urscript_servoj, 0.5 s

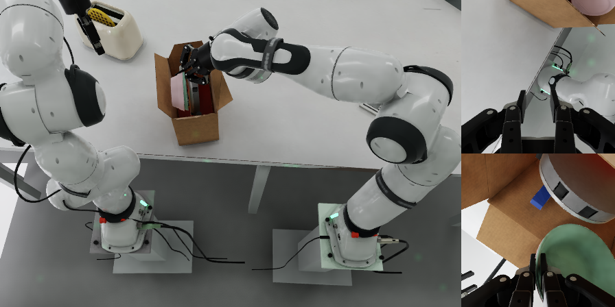R joints 34 4 22 -116 54 148 60, 341 206 239, -3 73 -68, -71 -49 -50, 8. L joints 30 -11 -18 -105 -13 66 70, 367 443 307, -43 -28 -86, -70 -49 51, 34. Camera -313 19 1129, 41 2 -91, 6 -100 1
servoj([0.5856, 0.0723, 0.3798, -2.0174, 0.9430, 2.5843, 1.0444]) # right
rq_move(232) # right
servoj([0.5167, -0.1929, -0.3085, -1.8346, -0.2212, 1.1511, 1.2146]) # left
rq_move(157) # left

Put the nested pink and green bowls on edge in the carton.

servoj([0.5876, 0.1009, 0.3938, -2.0424, 1.0366, 2.6316, 0.9376]) # right
rq_move(255) # right
rq_move(156) # left
